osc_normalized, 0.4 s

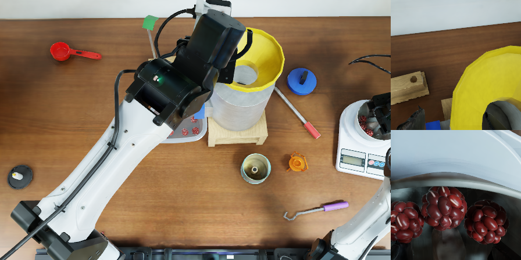R 356 -450 60, -4 -1 -100, -97 -23 4, 40. L 395 8 366, 76 -16 -62, -16 -98 5, 40. Camera 30 33 898, 35 1 -94, 1 -100 -1

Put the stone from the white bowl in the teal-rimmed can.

[-0.001, 0.003, -0.001, 0.008, -0.002, 0.005, 0.16, 0.000, 0.000, 0.000, 0.000, 0.000, 0.000, 0.15]
